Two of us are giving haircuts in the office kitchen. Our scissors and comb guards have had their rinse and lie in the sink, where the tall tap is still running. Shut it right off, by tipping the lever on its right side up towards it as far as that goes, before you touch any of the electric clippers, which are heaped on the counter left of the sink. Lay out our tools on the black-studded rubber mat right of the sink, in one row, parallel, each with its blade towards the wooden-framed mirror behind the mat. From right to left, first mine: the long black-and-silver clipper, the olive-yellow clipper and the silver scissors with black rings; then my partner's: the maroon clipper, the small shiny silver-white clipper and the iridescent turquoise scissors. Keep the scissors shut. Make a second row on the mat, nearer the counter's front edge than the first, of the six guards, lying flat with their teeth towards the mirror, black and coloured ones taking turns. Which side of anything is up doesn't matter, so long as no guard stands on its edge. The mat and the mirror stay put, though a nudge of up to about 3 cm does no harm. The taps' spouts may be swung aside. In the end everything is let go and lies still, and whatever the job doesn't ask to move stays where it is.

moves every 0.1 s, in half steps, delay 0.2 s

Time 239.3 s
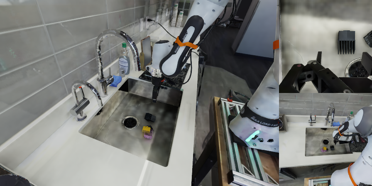C537 R532638415502600497472498404072e589480384

R502518468
R506516472
R509512478
R509510480
R509510480504502499500
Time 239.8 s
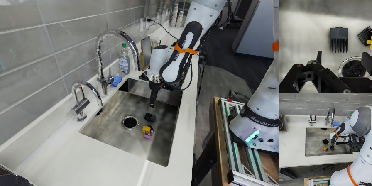C537 R529641410501600498473498404072e585482383

R507510482
R509508483
R512506489
R514504492
R514502495
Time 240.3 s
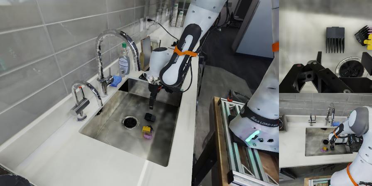C537 R527643407500600498473498404072e584483382

R514500495
R514500495
R513500493
R510498493
R507496496
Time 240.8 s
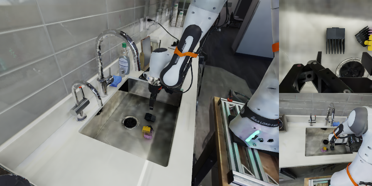C537 R528644407501600499472500404072e583483382

R504494499
R503494503
R501494501
R501494501
R501494499
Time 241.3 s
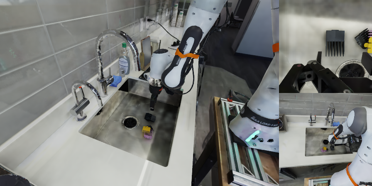C537 R529644406501600500472500404072e583483381

R501496499
hold
hold
hold
hold
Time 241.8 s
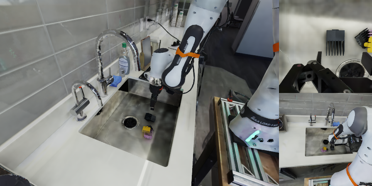C537 R529643406501600500472501404072e583483381

R493528501
R486554503499498501500
R480584505
R470608509
R470596512
R471596514
R474592514
R479592512
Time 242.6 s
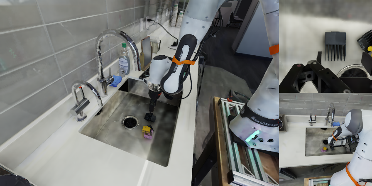C537 R528653406501600499473499404072e577490384

R480594511
R483584508
R484576510
R484564510
R484556510
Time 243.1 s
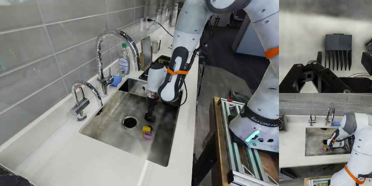C537 R527665406501600499473499404072e571500387

R487542510
R489534508
R490526507
R490522507
R490520507503500500460
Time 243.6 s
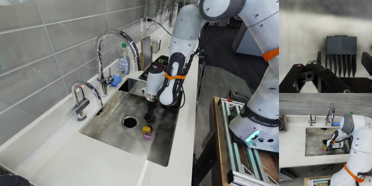C537 R527671406501600499473499404072e568505388

R491520505503500500460
R493520504503500500460
R493516501501502501460
R497514500500502500460
R500512500500502500460
